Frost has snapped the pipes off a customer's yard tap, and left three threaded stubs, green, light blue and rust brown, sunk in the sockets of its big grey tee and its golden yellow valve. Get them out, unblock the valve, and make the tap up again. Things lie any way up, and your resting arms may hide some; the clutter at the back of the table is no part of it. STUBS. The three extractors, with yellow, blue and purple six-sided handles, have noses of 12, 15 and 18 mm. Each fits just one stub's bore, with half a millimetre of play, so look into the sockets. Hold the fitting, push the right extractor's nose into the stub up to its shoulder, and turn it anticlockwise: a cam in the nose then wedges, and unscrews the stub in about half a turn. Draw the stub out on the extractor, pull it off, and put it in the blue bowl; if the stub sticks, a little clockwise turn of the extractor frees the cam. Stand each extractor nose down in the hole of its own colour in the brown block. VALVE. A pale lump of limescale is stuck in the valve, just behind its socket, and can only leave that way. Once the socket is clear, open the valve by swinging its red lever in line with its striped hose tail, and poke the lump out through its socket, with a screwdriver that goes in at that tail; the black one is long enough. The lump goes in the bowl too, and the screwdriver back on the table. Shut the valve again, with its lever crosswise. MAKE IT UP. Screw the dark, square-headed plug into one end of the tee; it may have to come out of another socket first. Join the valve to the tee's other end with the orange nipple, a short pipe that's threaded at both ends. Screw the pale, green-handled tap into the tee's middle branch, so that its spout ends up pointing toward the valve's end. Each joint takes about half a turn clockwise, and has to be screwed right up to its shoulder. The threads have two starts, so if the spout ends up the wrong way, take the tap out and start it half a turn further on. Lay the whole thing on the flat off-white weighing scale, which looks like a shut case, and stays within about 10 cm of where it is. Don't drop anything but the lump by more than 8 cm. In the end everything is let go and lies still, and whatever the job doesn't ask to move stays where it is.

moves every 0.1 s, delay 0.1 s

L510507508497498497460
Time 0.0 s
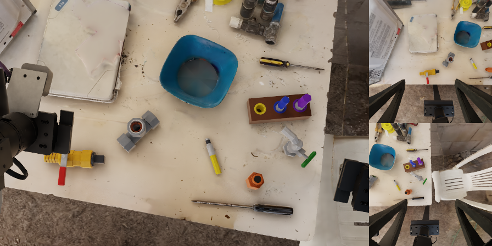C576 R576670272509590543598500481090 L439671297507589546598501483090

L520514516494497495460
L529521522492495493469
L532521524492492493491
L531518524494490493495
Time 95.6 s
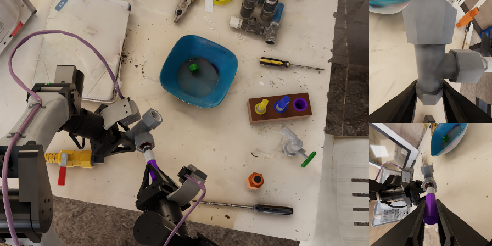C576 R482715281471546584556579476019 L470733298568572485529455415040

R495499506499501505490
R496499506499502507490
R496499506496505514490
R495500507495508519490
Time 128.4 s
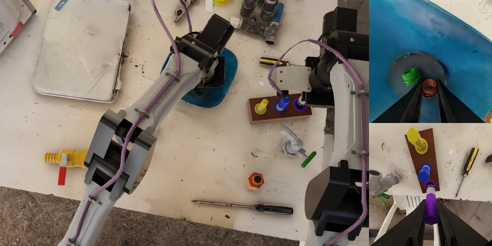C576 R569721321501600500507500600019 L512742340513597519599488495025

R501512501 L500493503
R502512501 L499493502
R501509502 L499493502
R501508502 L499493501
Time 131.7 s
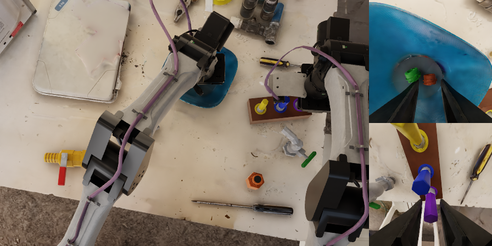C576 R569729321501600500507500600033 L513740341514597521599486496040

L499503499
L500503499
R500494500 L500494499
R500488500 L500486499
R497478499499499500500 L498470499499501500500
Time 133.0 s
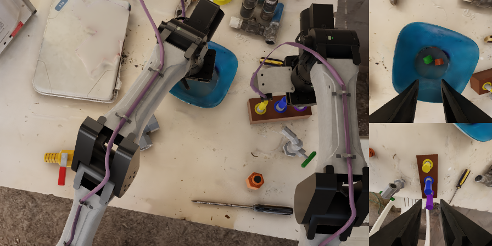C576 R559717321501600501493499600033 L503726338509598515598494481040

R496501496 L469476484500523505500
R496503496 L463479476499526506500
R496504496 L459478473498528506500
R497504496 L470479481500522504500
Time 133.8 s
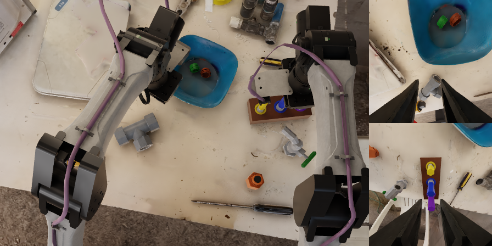C576 R558717319501600499490501600033 L483721325503600507583501445040

L475497480501523501500
L480497482501519500500
L479498481500520500500
L479500479501521500500
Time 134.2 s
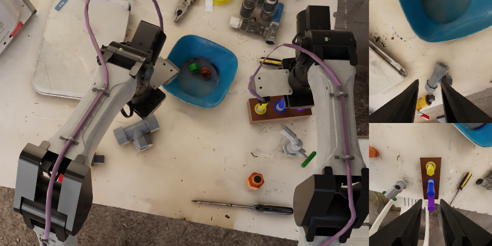C576 R558717319501600499490501600033 L475724318501600503573502431040

L479502476500521500500
L480501477500519500500
L485500483501517499500
L488500485501515498500
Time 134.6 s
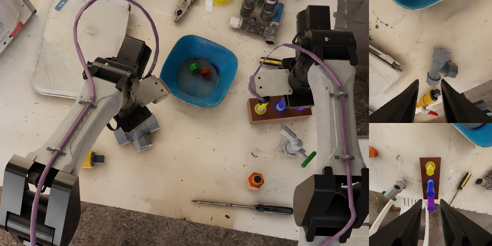C576 R558717320501600500490500600033 L468727310499600500560501420040

L490499487501513498500
L492497489501511498500
L495495493501508498500
L496495494501507498500
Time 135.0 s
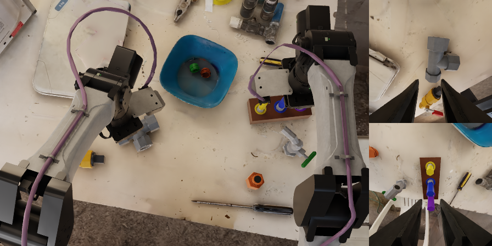C576 R558717320501600500490500600033 L465728306499600499551500414040

L496496493501506498500
L495497491500506498500
L495496490500506498500
L495496491501506498500
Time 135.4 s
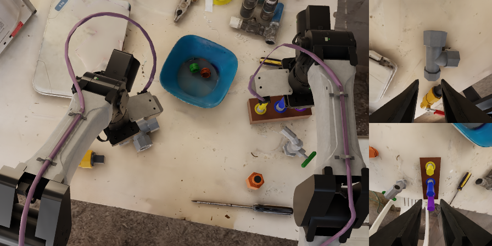C576 R558717320501600500490500600033 L463729304498600499547500412040

L497496493501505498500
L498495495501504498500
L500494498501502498500
L499494497
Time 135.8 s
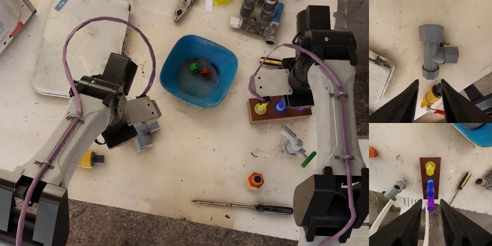C576 R558717320501600500490500600033 L462730303498600499544500410040

L499494497
L499494497
L500495497
L501497497
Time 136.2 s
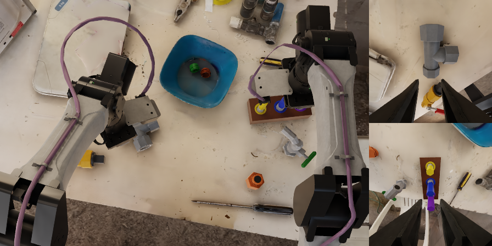C576 R558717320501600500490500600033 L462729303499600500544500410040

L501499497
L502500497
L501501497
L501500498
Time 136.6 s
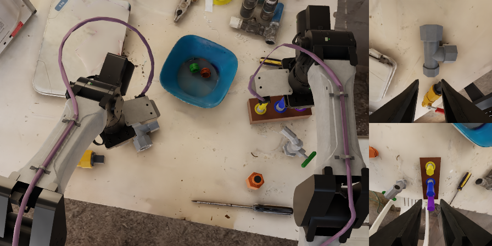C576 R558717320501600500490500600033 L462728303499600500543500410040

hold
hold
hold
hold
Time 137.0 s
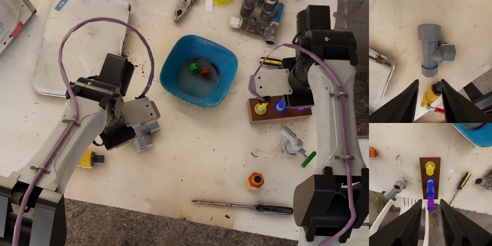C576 R558717320501600500490500600033 L462728302500600499543499410040

hold
R500502499500506500506 L500508501501500500519
R499503499500512500506 L499516502501500500519
R499504499500520500500 L499525502501500500510
R498506497500525500500 L499531504
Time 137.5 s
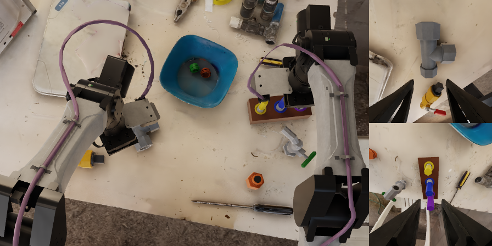C576 R558716320501600501497499600039 L462731301500600499543499410058

R498509496499529500500 L500533505
R497510496499530500500 L500534505
R497511498500531500500 L501527505
R497513498500530500500 L501521506
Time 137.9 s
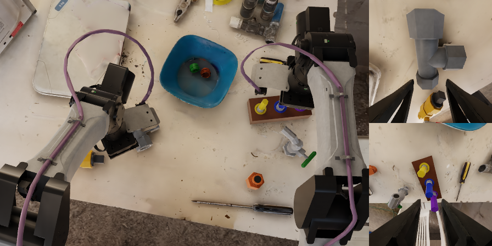C576 R557718320501600501520499598039 L461738301500600499544499410058

R497517498500524500500 L501514506
R497521499500517500500 L500511504
R497518499500511500500 L500510502
R498517500500506500500 L499510500
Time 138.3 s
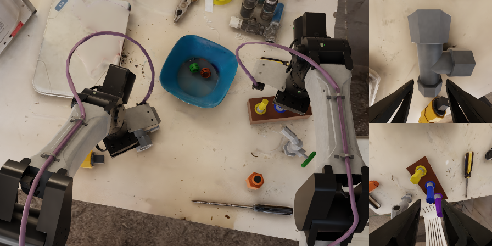C576 R557722319501600501540499592039 L462739302500600501544501410058

R498515501501504500500 L499510500
R498515500 L499510499
R498514499 L499509499
R498512500 L500505499
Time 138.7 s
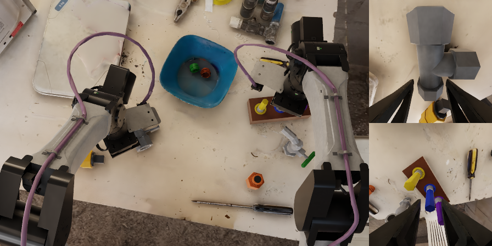C576 R557726320501600501543498590039 L462741302500600500543500410058

R498513499
R498514498
R498513497
R498509497
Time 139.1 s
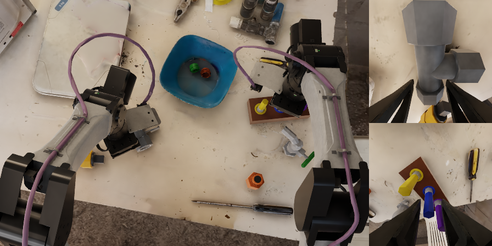C576 R557729320501600502543498590039 L462742302500600500543500410058

R498507497
R498507496
R498506496
R498506496
